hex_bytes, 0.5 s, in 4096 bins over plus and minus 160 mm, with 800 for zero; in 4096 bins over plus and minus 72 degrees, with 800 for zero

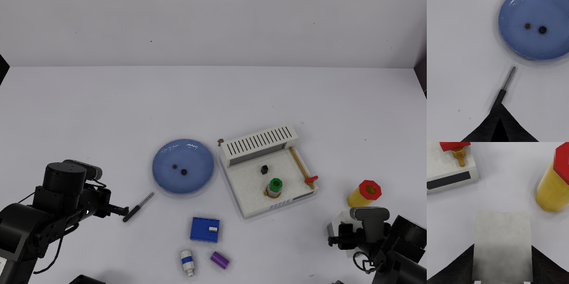R 343 763 216, -2 77 63, 100 0 3, 40. L -247 657 260, 16 82 56, 96 0 -28, 2. Camera 877, 0 85 52, 100 1 0

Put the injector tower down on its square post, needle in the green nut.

7F5802807800800800AF3800800800800800800FBC
